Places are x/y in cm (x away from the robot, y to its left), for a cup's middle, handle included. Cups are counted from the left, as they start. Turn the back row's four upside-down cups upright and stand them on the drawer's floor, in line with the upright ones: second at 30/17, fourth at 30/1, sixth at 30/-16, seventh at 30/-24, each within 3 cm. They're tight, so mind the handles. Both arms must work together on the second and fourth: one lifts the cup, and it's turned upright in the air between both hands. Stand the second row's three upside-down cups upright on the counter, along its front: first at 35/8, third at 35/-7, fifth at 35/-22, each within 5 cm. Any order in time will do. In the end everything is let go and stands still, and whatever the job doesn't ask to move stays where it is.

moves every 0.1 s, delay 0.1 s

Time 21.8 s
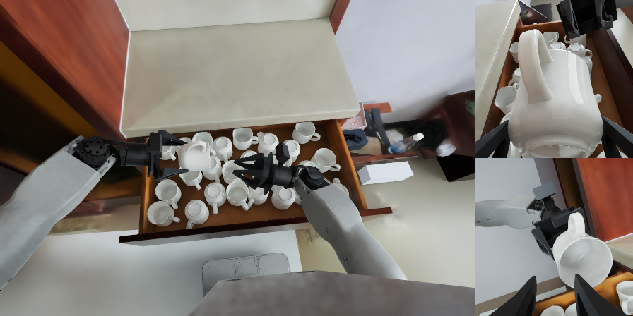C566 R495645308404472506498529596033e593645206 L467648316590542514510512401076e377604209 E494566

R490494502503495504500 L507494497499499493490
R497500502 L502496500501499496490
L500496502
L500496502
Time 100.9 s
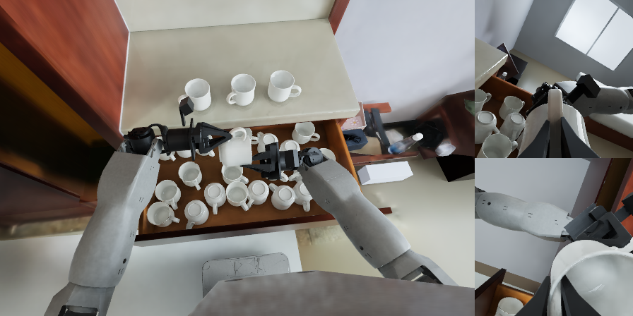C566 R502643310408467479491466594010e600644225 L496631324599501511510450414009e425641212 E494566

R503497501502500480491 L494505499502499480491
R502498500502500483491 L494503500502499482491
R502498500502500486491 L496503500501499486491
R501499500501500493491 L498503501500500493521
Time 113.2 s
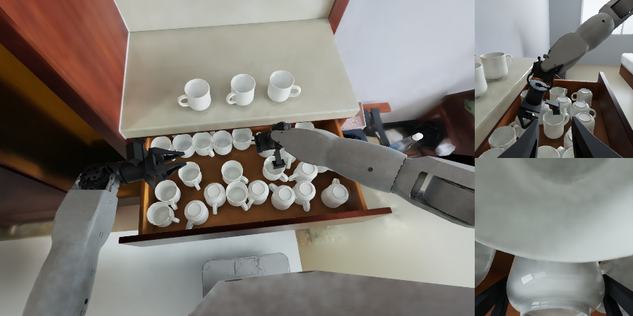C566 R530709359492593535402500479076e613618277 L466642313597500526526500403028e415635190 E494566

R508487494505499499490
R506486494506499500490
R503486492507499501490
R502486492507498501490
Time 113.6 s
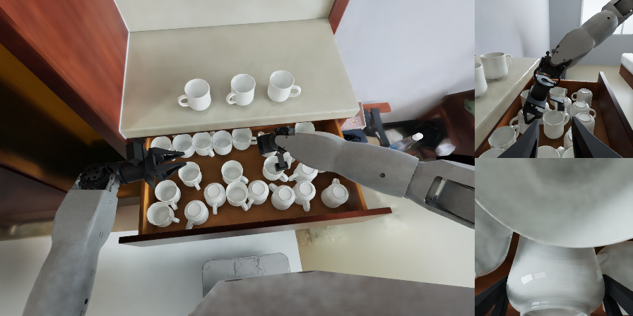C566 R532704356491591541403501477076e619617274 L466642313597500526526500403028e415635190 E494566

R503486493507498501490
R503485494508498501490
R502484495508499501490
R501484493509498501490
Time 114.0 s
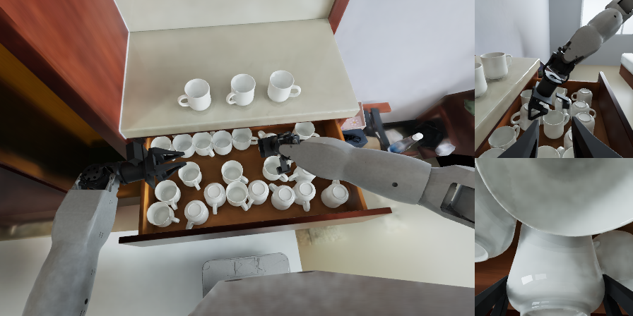C566 R532699354489586550403502474076e625615271 L466642313597500526526500403028e415635190 E494566

R500482492510497501490
R501481490511497501490
R502480490511498501490
R503482491509499501490
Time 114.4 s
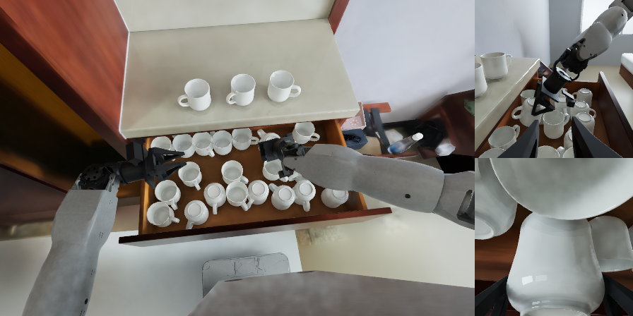C566 R532692350485578560404504471076e630614268 L466642313597500526526500403028e415635190 E494566

R502485492507499501490
R502486493506500500490
R502486492505501500490
R502483489505502502490
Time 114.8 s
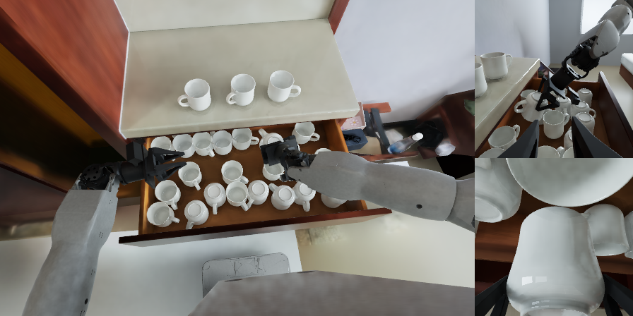C566 R532687347484573567405506471076e634612265 L466642313597500526526500403028e415635190 E494566

R503479486505503502490
R506478483497508507490
R506477480489512513490e513499483
R505479484482515518490e513497485
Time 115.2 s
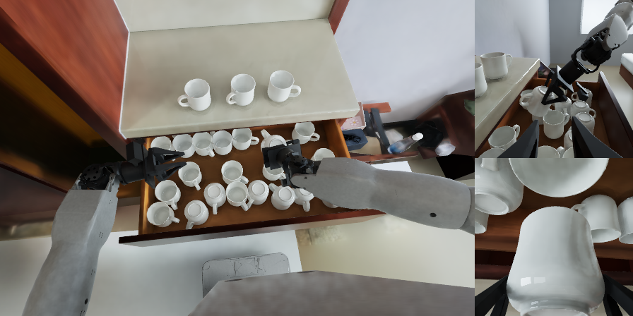C566 R533681341485571569403503475076e637612262 L466642313597500526526500403028e415635190 E494566

R505483485478515520490
R505489485475514520490
R506487489477513520490
R507488491477514519490
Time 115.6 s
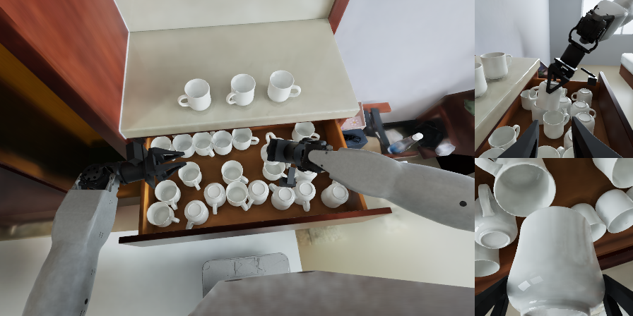C566 R534674334474586545405469504076e642610258 L466642313597500526526500403028e415635190 E494566

R507490491476514519490
R506491491476514519490
R505491491476513520490
R505490491476513520490 L511502500499500498500
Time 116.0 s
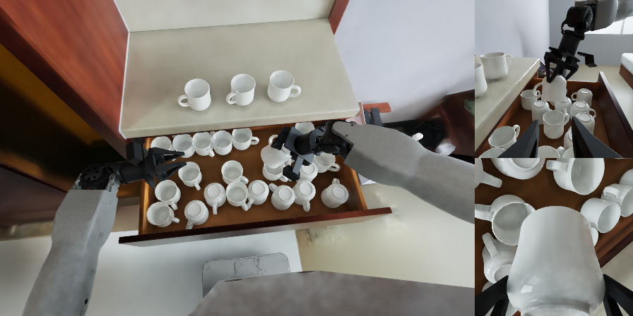C566 R535668331457587522420451536076e645607255 L466642313597500526526500403028e416636191 E494566

R504489490475513520490 L521504501497501495500
R504489490475513519490e505503486 L536507499494502491500
R503489491476513520490e504504484 L546508499493502489500
R503490490475514520490 L556510499491502487505
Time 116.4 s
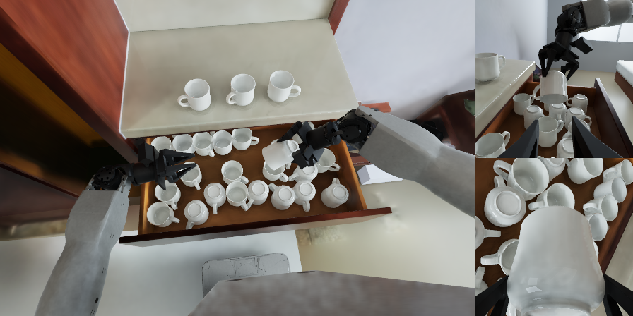C566 R536663329438579505441450563076e648606252 L472644313597496525525496403028e418637191 E494566

R502490488474513520490 L562511499490503486505
R503490489474513519490 L565511499490503485500
R504489493475514519490 L564510500490502484500
R503488494479512517490 L554509501492502487500
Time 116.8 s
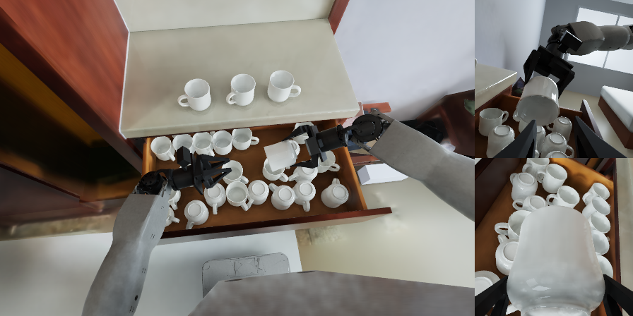C566 R537658324417555493472468590076e649607245 L498649311595480522517477404032e435643193 E494566

R503491493481510515490 L546508501493502489500
R502494494487507511490 L531504501495501492500
R502496496491504507490 L520502502496500495500
R500497498496502504490 L509502501498500498500
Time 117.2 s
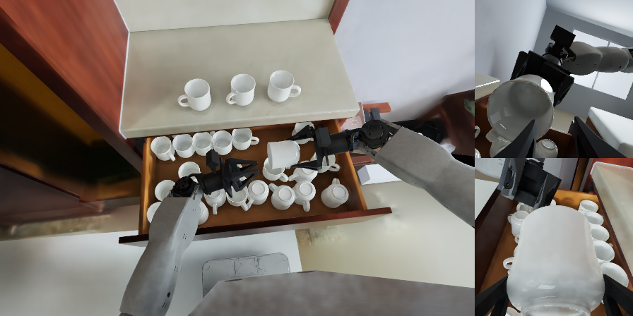C566 R538655322408538494488486598076e650608241 L515651311592469522511467406032e447646194 E494566

R500495502 L503501501
R500495502
R499496500
R499496500
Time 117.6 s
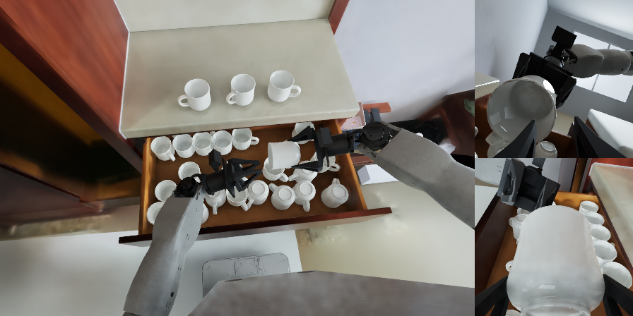C566 R538655322407537494489489599076e650608240 L517652311592468523511466407032e449647194 E494566

R499497500
R499498500
hold
hold
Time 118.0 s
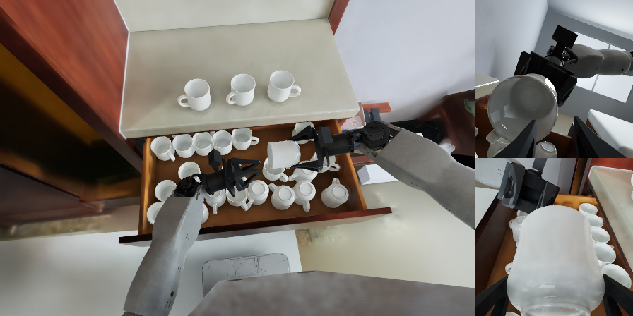C566 R538654322407536494490488599076e650608240 L516652311592468523511466407032e449647194 E494566

hold
L510499501
L520498502501500502500
L528496503
L531494504
L525492505
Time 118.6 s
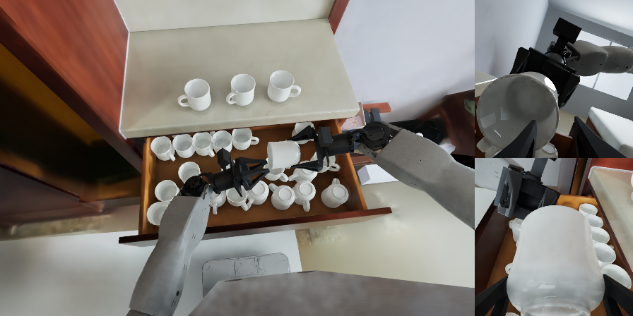C566 R538654322407536495490488599076e650608240 L523652312593470523512466407032e451647195 E494566

L519493504
L512495503
L509497502
L505498501500500501467
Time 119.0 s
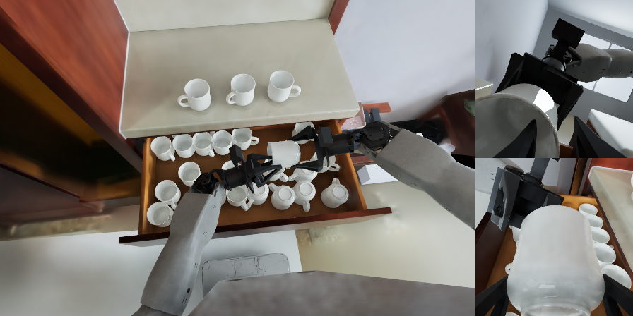C566 R538654322407536495490488599076e650608240 L530649314592469523512466407032e455647197 E494566

L502499500500500501467
L501500500500500501480
L501499499501500500491
L501499499500500500491
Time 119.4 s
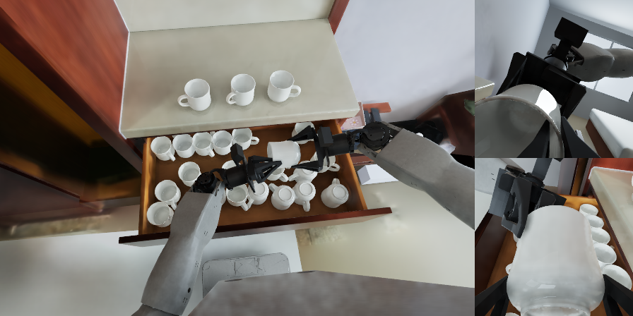C566 R538654322407535494489488599076e650608240 L531649314593470523512466407010e456648197 E494566

L501500499500500500491
R500501501500500499514
R501501501500500499514
R501501501500500499514
R501502499 L500498500
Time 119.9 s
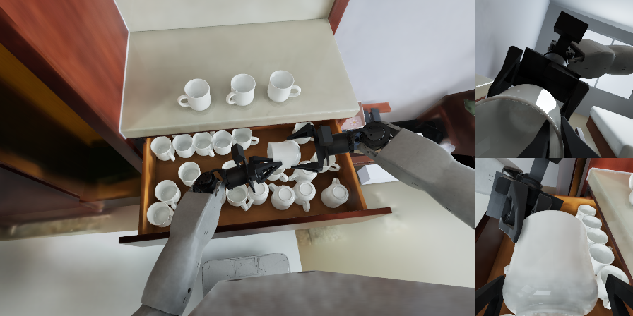C566 R537653323406535495490487599087e650608240 L531650314593472523513466407010e455648197 E494566

R501503499 L499498500
R501502499
hold
R508500500 L492500500
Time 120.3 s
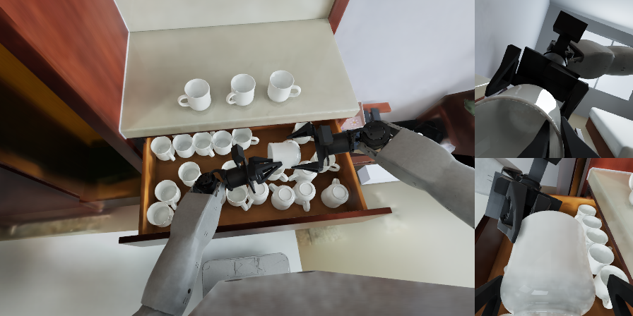C566 R537653323407535495490488599088e651608240 L531650314593471523513466407010e455647197 E494566

R516499501500500501500 L484502499500499501491
R530497502 L481507500503499509491
R539497504 L481512502506499518491
R545495502499507504500 L491520505508498528491
